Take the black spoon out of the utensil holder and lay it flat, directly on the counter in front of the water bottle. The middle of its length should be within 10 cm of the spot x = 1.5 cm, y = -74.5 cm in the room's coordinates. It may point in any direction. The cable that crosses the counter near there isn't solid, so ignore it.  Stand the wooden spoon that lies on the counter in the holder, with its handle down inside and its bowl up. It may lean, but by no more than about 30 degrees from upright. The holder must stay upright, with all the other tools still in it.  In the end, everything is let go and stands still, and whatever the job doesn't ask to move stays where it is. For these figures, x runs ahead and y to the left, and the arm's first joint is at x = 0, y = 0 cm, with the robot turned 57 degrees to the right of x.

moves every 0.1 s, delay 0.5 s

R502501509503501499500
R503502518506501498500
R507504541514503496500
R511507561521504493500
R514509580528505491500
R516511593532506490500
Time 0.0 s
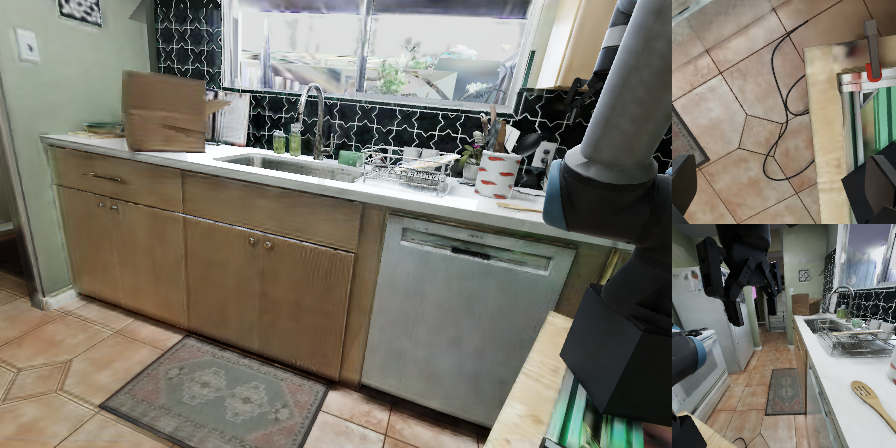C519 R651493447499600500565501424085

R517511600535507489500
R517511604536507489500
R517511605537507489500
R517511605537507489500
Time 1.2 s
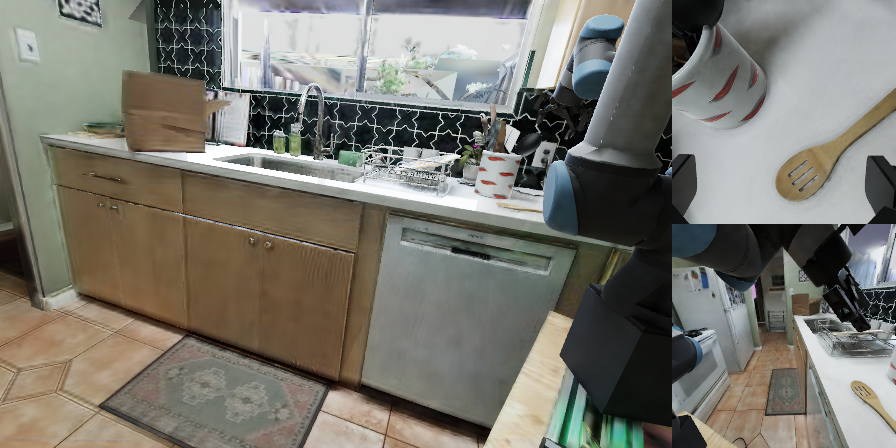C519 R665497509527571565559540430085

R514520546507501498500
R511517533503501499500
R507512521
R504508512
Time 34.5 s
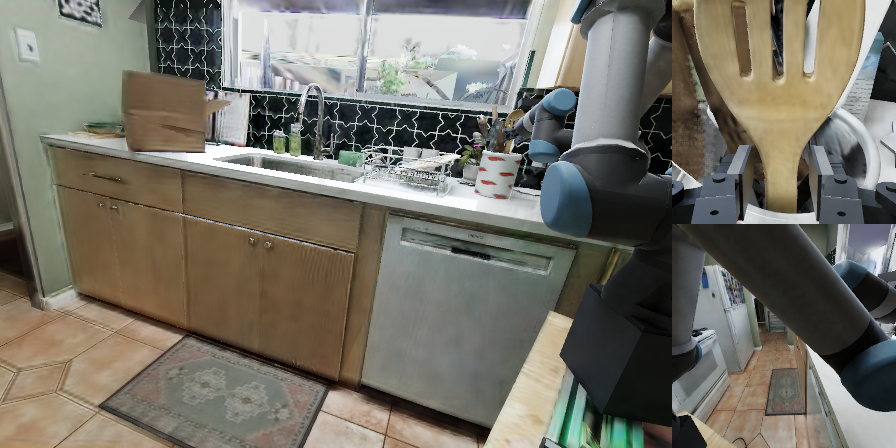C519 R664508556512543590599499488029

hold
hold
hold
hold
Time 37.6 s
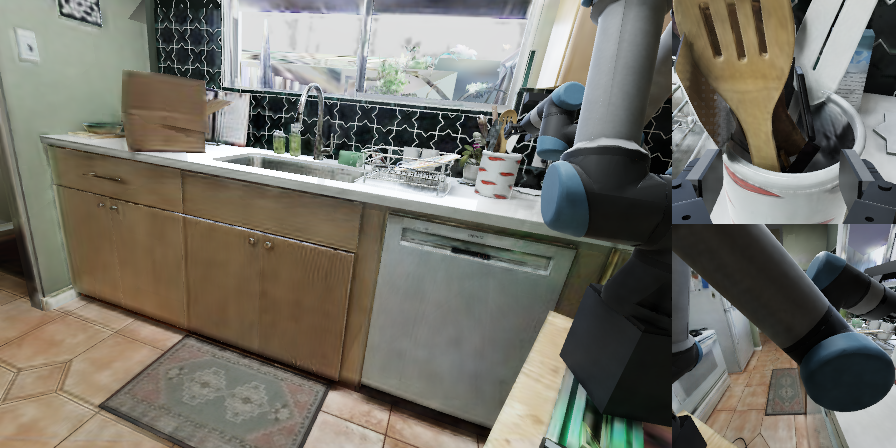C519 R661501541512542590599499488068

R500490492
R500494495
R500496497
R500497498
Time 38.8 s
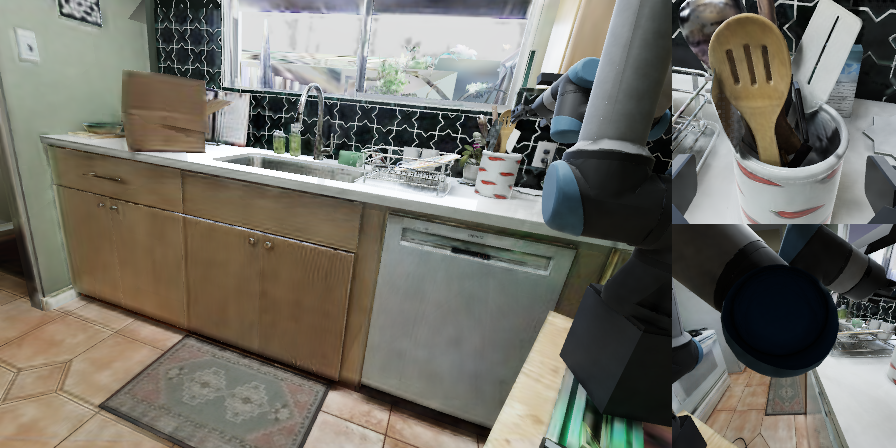C519 R660492533512542590599499488085

hold
hold
hold
hold
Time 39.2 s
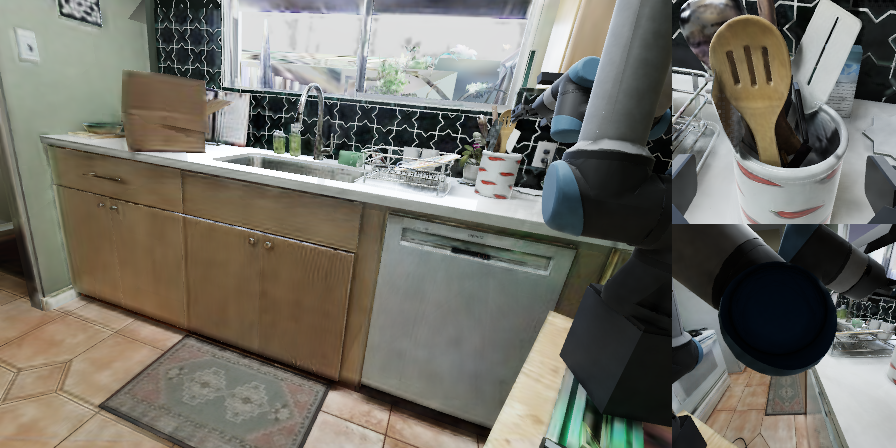C519 R660492533512542590599499488085

hold
hold
hold
hold
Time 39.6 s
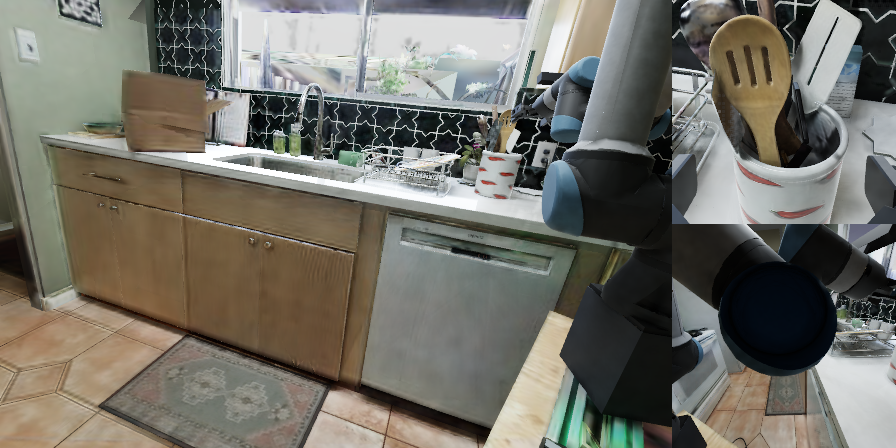C519 R660492533512542590599499488085

hold
hold
hold
hold
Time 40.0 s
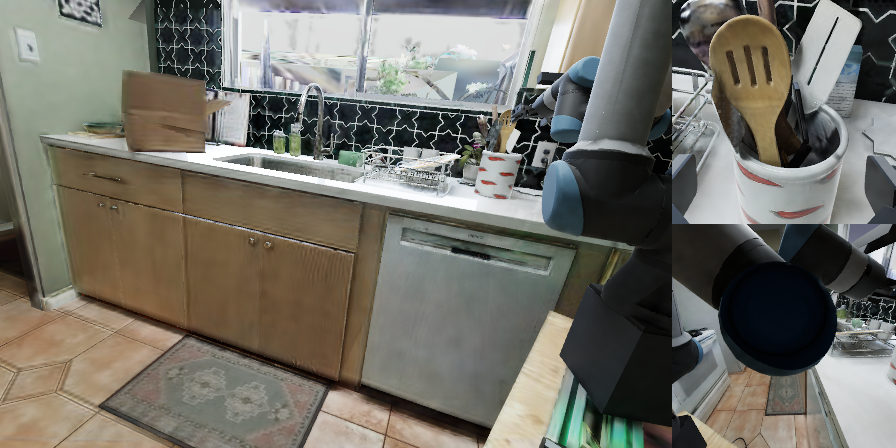C519 R660492533512542590599499488085

done
